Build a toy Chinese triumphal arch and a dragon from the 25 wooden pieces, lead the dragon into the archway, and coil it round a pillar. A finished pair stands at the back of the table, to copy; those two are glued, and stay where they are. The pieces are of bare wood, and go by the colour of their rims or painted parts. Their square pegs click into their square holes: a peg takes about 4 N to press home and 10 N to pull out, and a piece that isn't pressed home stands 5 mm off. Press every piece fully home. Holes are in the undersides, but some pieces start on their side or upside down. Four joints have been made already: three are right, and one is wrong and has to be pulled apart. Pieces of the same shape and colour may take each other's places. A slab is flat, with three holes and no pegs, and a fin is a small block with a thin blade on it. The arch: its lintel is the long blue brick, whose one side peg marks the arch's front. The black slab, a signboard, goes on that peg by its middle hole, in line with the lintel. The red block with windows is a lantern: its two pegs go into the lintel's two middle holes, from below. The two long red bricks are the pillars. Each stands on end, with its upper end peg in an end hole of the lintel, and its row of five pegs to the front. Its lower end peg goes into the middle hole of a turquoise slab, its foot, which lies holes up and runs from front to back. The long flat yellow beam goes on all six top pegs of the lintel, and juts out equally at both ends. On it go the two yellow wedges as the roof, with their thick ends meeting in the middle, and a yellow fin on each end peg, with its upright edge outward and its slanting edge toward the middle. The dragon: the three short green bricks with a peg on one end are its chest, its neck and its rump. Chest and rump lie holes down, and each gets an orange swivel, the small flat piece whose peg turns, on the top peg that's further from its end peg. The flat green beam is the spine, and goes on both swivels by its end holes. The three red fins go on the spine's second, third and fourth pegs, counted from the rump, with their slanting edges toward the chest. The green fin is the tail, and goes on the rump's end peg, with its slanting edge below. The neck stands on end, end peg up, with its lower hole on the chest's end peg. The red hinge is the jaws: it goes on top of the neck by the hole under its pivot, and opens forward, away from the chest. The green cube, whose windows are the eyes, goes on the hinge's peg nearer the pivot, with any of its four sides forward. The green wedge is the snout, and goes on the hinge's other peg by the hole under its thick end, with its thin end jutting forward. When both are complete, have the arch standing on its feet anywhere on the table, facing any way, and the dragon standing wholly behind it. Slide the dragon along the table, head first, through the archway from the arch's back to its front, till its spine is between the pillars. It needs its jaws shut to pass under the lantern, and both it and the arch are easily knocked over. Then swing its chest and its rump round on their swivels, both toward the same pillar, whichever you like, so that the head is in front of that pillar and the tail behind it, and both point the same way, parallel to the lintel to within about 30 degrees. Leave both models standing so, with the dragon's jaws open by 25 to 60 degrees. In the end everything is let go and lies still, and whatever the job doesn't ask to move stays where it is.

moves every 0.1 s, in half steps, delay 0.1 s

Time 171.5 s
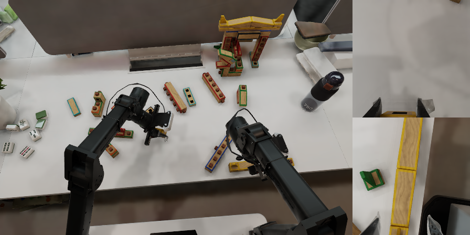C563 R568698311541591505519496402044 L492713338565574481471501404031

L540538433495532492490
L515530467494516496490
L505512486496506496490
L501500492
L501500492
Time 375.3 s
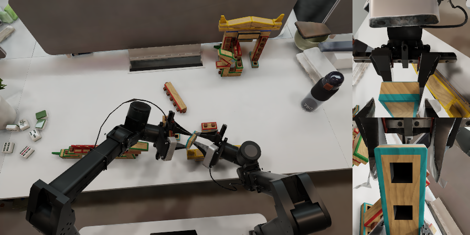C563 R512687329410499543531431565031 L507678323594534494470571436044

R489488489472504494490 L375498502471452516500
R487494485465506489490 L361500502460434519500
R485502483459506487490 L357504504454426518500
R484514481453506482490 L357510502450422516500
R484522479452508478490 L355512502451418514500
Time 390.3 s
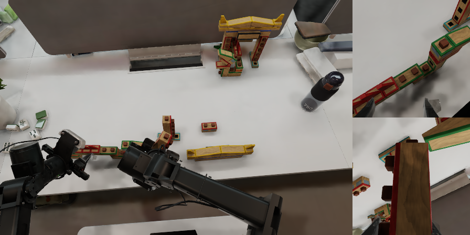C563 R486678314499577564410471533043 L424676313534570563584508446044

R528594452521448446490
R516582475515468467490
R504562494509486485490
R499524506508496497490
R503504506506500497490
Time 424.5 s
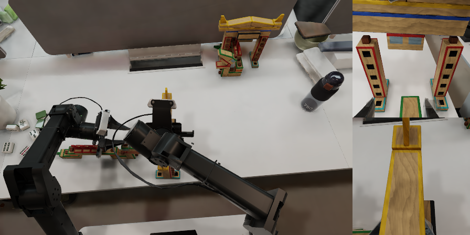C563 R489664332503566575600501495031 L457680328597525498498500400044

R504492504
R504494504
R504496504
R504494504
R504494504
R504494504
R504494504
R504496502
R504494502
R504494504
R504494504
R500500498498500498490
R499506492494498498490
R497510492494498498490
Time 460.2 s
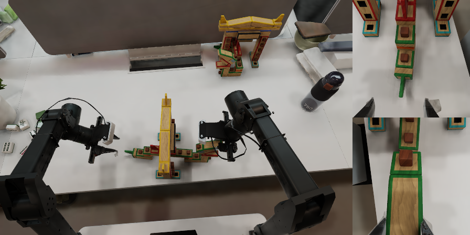C563 R532690322466594496504505600036 L443699326571571499498501400040

R506502501500500496525 L500500500500500500488
R512506501501502494506
R512506501501502494500
R512506501501502494500
R512506501501502492500
R522484504502500496500 L494522505500506500500
R533460509504500500500 L485544509498510500500
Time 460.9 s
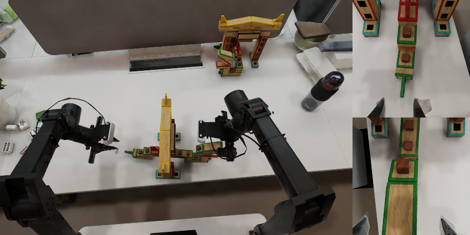C563 R531688322464593496503505600066 L442700327571571498496501400024

R544488502501498536500 L491564509498512502500
R547532488496496570500 L501568506500510502500
R527558490501496564500 L505542506504506500500
R498554500510496547500 L502518502
R488530503512496523500
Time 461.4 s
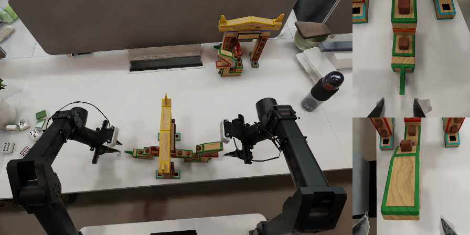C563 R539693321433574496503508600066 L442712328570571493490499400024

R498510504507498507500
hold
R504502498
R504502498
R502502498
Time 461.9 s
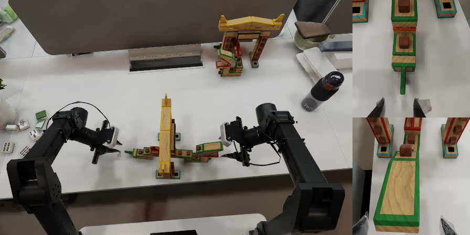C563 R537695321428569498501504600066 L442712328570571493490500400024

R502502498
R504502498
R504502498
R504502498
R504502498
R504502498
R504504498
R496518496500504496484 L516522499
R491534491502506496484 L530544497500502498500
R484546495502506496491 L538554497
R478548502502504496500 L538556499
R478544504 L524536500
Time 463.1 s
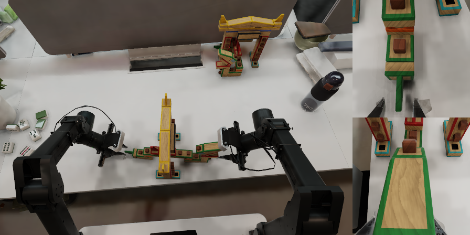C563 R535701319428569500503502600051 L447719327570571493488501401024

R482540504 L510516503
R494528505 L504504502
R500516504 L502504500
R504510502 L502504500
R504510500
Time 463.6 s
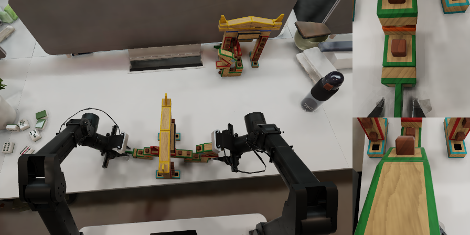C563 R531705320428569502503501600051 L449722327570571493489502401024

R504510500499500494500 L502504500
R504510500499500494500 L502504500
R506508499
R506508499
R504508500
R504508500
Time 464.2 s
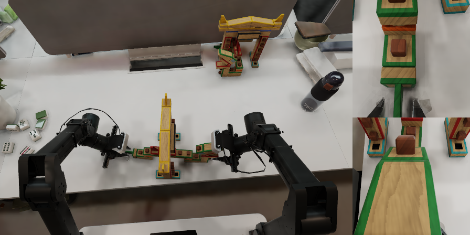C563 R531706320428569501503501600051 L449722327570571493489501401024

R506508501
R504508500
R506508501
R506508501498502496469 L502500500500502500476
R504508500498502496469 L502500500500502500476
R504506500498502496482 L500500498500502500489
R504506500 L500500498500500500495
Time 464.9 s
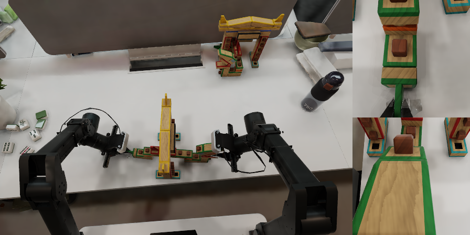C563 R531706320428570501503501600021 L449723327570571493489501401005

R504506500 L500500498500500500495
R504506500 L500500498500500500495
R504506500
R504506496498504496500
R504506494498508496500
R503506490498514498500
R501504488500520498500
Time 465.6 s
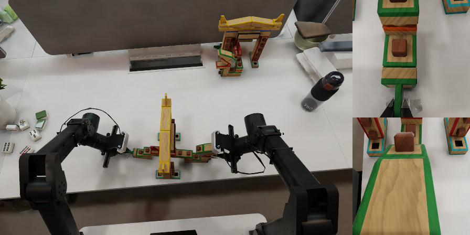C563 R531706319428570504508502600020 L449723327571570493489501401006

R499504486500524498500
R499504486498526498500
R497504486498528498500
R497504486498530498500
R497504488500530498500
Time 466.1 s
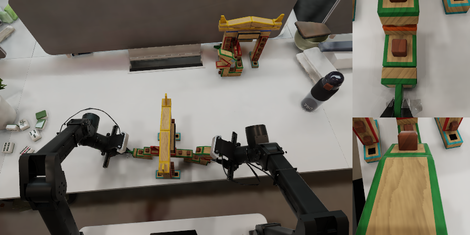C563 R530706314431570518527502596020 L449723327571570493489501401006

R495504488500530498500
R495504488500530498500
R495504490498532500500
R495504490498536500500
R493504489498536500500
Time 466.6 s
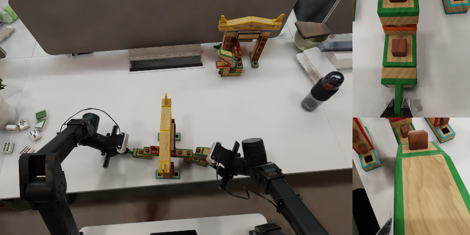C563 R528706309436570532547502588020 L449723327571570493489501401006

R493504489498536498500
R493504491500536498500
R493504493500534500500
R492500497500534500500
R492498501502534500500
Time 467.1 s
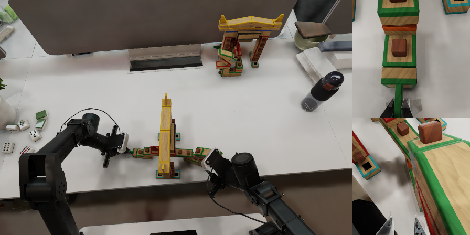C563 R525707305446571545566503575020 L449723327571570493489501401006

R494500501502532500500
R494500501502532500500
R492496501504530500500
R492496503504530500500
R492496503504530502500
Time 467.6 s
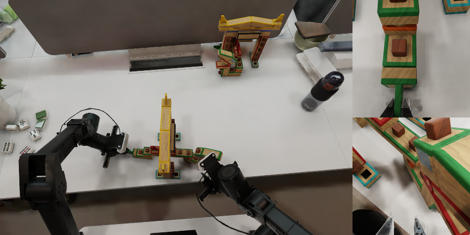C563 R522707302455572553578503563020 L449723327571570493489501401006

R492496503504532502500
R490494505504534502500
R487492507504536500500
R488492505504536500500
R488494505506538501500
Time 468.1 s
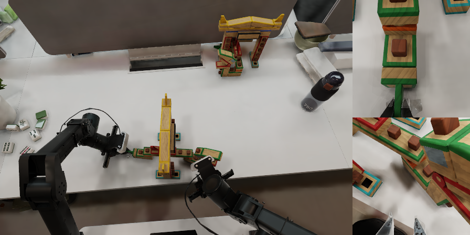C563 R517708300468572561590502544020 L449723327571570493489501401006

R488494505506540501500
R487494507506540501500
R487492507506538502500
R489494507506536501500
R489494507506536501500
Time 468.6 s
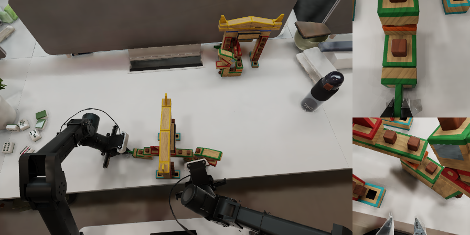C563 R512708299482572567597502523020 L449723327571570493489501401006

R491494507506532501500
R493492509506530501500
R497492510508524499500
R501492510508518499500
R505492510508512499500
